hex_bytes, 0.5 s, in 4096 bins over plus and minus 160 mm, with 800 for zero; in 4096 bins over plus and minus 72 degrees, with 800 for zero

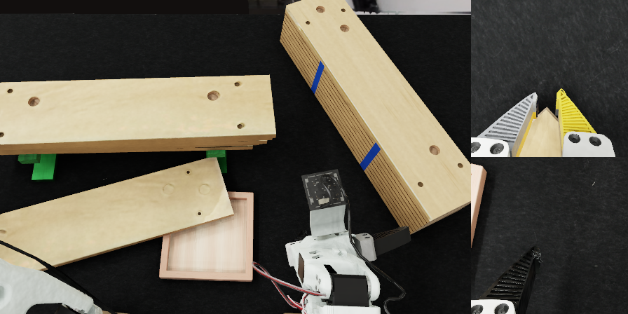R 124 525 138, 1 86 51, 98 -11 18, 110. L -373 557 161, -31 93 17, 50 0 87, 12. Camera 573, 3 90 43, 100 -3 0

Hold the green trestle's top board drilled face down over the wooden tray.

8008008008008008000006458E06578126C566E8A3
